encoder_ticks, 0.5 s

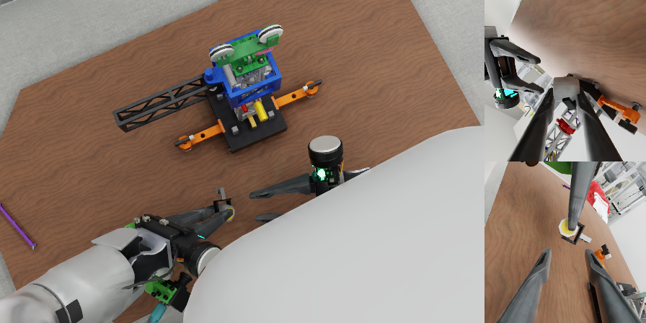R joints -10 -25 41 9 -32 12 -31, 202 -10 79, 35 92 -18, 76 -16 63, 32. L joints -77 35 -126 3 73 15 4, 219 47 74, 7 -80 -60, 62 51 -60, 20. Camera 151 45 817, 15 -8 -99, -45 -89 0
1929,1768,2517,2154,1684,2181,1691,32,1170,2450,610,2078,2877,2224,2098,20

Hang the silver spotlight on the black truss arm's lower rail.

1912,1783,2529,2180,1674,2177,1681,34,1173,2434,609,2102,2895,2246,2098,0
